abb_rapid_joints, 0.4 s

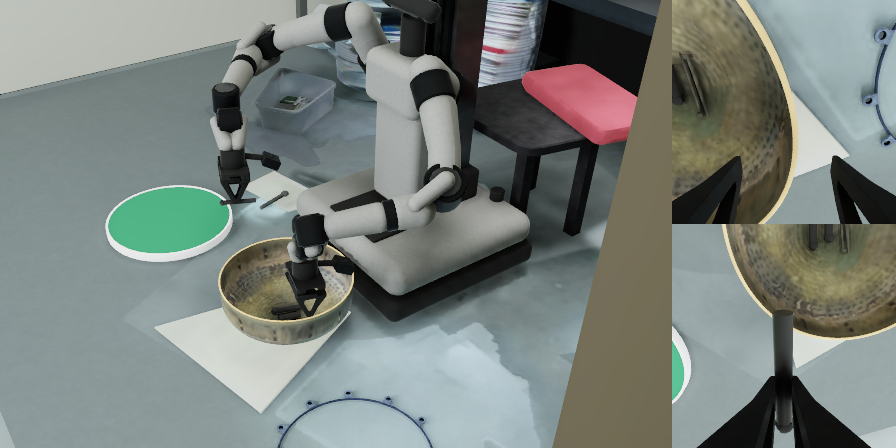R joints -58 46 -56 -107 -24 -21 -83, 437 -82 328, 3 4 -100, 37 93 5, 10. L joints -35 43 -37 -91 -73 -79 -52, 422 200 188, 0 0 -100, 28 96 -1, 55. Camera 1105 1315 1300, -47 -68 -56, -82 57 0
T_ROB_R: MoveAbsJ [-58.1,46.0,-56.2,-106.6,-24.0,-21.2,-82.6], vmax, fine, tool0;
T_ROB_R: g_MoveTo 10.1;
T_ROB_L: MoveAbsJ [-35.3,43.1,-37.0,-90.9,-72.9,-78.9,-52.1], vmax, fine, tool0;
T_ROB_L: g_MoveTo 55.5;

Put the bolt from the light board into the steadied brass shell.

T_ROB_R: MoveAbsJ [-53.8,31.7,-67.7,-104.4,-34.6,-11.5,-80.4], vmax, fine, tool0;
T_ROB_R: g_MoveTo 0.0;
T_ROB_L: MoveAbsJ [-37.9,44.3,-41.2,-90.4,-73.8,-75.6,-48.9], vmax, fine, tool0;
T_ROB_L: g_MoveTo 56.0;
